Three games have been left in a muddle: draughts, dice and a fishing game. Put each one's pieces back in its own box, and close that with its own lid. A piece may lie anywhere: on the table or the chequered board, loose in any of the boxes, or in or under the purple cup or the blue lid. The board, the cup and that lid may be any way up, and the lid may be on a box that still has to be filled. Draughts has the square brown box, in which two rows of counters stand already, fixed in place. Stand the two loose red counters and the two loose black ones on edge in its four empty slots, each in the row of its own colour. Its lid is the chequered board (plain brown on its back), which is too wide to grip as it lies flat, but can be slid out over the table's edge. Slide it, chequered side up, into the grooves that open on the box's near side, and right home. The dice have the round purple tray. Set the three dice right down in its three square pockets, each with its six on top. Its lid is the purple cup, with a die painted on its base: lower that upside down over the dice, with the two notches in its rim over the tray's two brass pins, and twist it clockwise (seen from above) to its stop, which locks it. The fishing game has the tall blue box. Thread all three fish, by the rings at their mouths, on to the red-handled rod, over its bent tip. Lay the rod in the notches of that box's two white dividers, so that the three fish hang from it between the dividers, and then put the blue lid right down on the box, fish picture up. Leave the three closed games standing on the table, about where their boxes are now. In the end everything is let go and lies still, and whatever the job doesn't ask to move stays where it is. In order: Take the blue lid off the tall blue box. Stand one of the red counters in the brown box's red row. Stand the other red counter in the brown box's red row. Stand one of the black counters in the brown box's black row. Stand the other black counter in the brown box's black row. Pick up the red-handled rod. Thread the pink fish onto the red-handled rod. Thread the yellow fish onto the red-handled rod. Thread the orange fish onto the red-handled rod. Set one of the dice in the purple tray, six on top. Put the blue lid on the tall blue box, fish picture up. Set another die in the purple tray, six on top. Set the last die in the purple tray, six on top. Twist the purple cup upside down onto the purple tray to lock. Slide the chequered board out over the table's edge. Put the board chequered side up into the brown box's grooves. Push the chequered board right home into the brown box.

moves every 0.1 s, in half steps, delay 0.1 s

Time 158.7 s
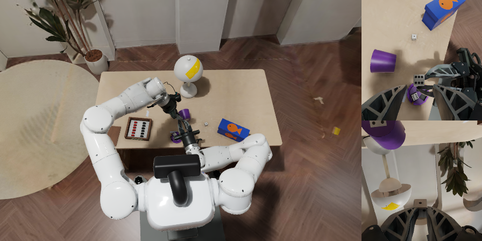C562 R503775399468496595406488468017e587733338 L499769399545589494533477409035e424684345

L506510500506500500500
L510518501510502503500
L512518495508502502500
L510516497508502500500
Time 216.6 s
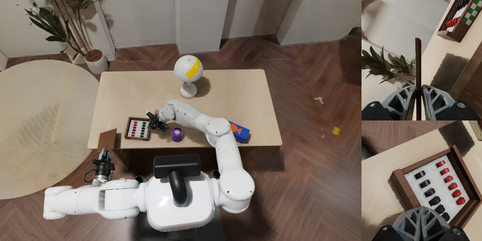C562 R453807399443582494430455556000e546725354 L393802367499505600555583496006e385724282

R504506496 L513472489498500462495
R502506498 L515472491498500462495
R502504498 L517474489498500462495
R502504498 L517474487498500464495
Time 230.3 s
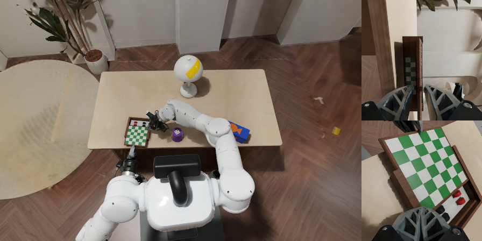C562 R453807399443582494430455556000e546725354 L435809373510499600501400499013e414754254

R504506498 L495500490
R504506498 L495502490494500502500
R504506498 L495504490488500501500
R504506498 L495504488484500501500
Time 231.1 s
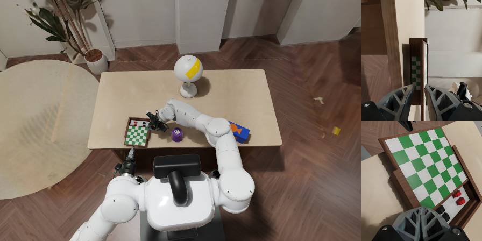C562 R453807399443582494430455556000e546725354 L434810369510509599501400508013e411749250

R504506498
R504506498
R504506498
R504506498
R504506498
R504506498
R504506498
R504506498
R504506498
R504506498
R504506498 L500500506498500500487
R504506498 L499500512498502500487
R504506498 L502496530
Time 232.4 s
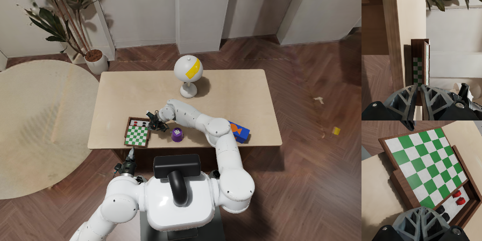C562 R453807399443582494430455556000e546725354 L433810371510510599502401510000e410750251

R504506498 L505496542
R504506498 L507496545
R504506498 L510500539
R504506498 L508500533
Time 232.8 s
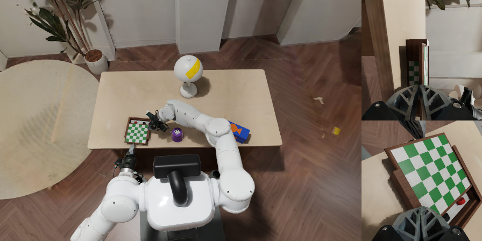C562 R453807399443582494430455556000e546725354 L433810378510510599502401510000e411752255

R504506498 L509500523
R504506498 L507500518
R504506498 L507500516
R504506498 L507500516
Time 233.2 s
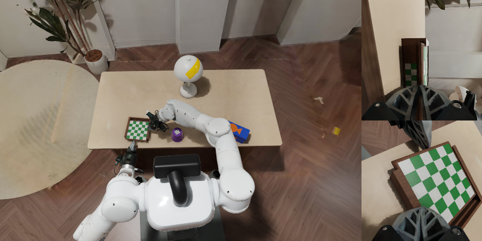C562 R453807399443582494430455556000e546725354 L434809383510510599502400510000e411754258

R504506498 L507500516
R504506498 L507502514
R504506498 L507500514
R504506498 L506502508
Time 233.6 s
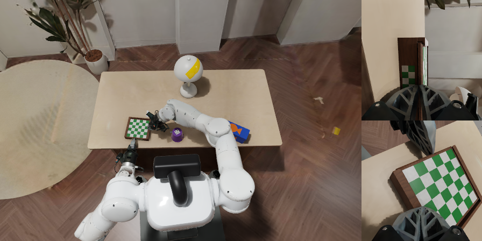C562 R453807399443582494430455556000e546725354 L434809385510510599502400510000e412755259

R504506498 L506500504
R504506498 L504500502
R504506498 L504502502
R504506498 L504502502
R504506498 L504500502
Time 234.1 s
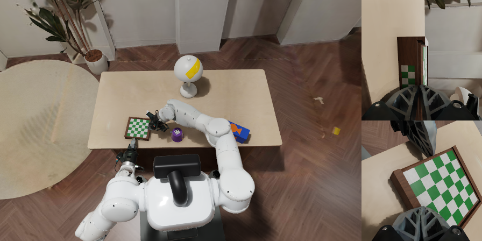C562 R453807399443582494430455556000e546725354 L434810386510510599502400510000e412755260

R504506498 L506500500
R504506498 L506500500
R504506496 L504500500
R504506496
R504506498
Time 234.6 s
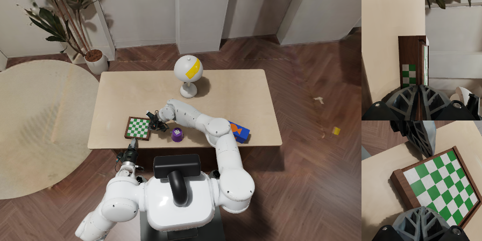C562 R453807399443582494430455556000e546725354 L435810386510510599502401510000e412755259

R504506498
R504506496
R504478496 L503484484500500500540
R506450496 L506468468500500500540
R528440500 L501462458500498500540
R542446503 L498466460500498500540
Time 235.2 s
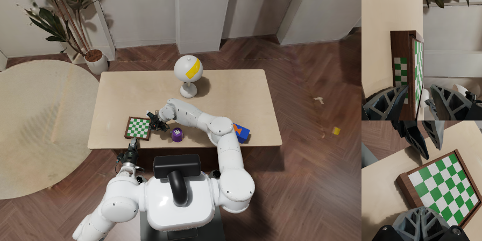C562 R456802397444583494429457556000e551723355 L436804381511509599501400509044e410752256

R548464499 L498470466500500500540
R522472499 L495484480500500502526
R518478499 L493484486500498502510
R520480499 L493482486
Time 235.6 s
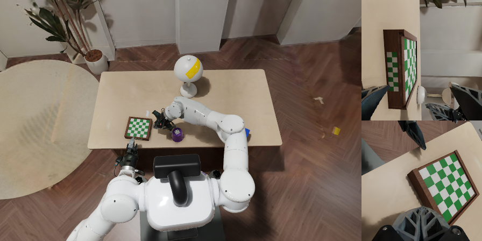C562 R465798396444583494429457556000e561720355 L437799376511509599501400509084e408747251

R524482503 L495482486
R518482503 L495488488
R514484503 L495490490
R512484503 L494492492
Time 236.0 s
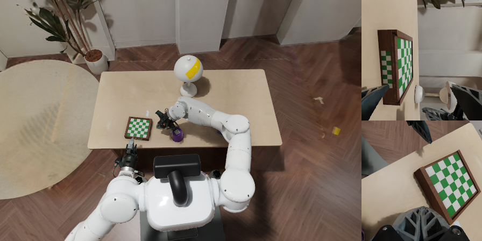C562 R469797395444583494429457556000e565719354 L437796374511509599501400509084e407745249

R510486503 L494492492
R510486505 L494492492
R510486505 L492492492
R506486504 L492496496
